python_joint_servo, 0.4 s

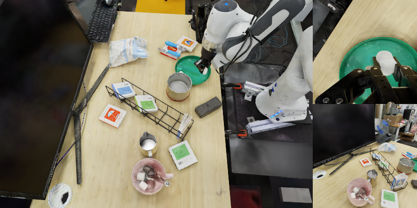R joints -5 -9 -19 -166 -5 158 32, 317 -136 83, 0 0 -100, 80 61 0, 23. Camera 497 466 854, 3 -46 -89, -100 -8 0
arm.servo_j([-0.090, -0.153, -0.335, -2.900, -0.080, 2.762, 0.565])
arm.gripper.move(0.023)

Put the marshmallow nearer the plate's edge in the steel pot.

arm.servo_j([-0.075, -0.166, -0.346, -2.889, -0.081, 2.731, 0.522])
